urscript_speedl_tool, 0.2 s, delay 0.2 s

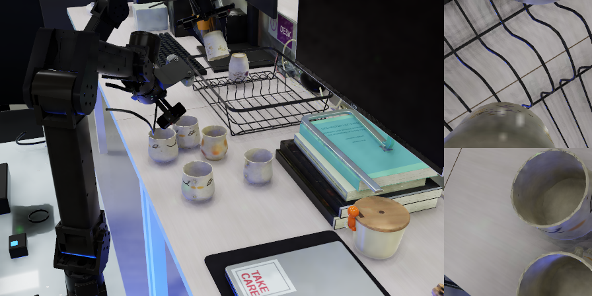R -143 527 1116, 12 68 73, 65 50 -58, 87. L -20 504 1497, 33 94 -7, 94 -33 -10, 62. Camera 674, 0 50 87, 100 0 0

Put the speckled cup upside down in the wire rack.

speedl(in_tool([-0.031, -0.001, -0.007, -0.49, -0.26, -0.31]), a=5) # right
rq_move(0) # right
speedl(in_tool([0.024, -0.004, 0.012, 0.34, 0.49, 0.18]), a=5) # left
rq_move(122) # left
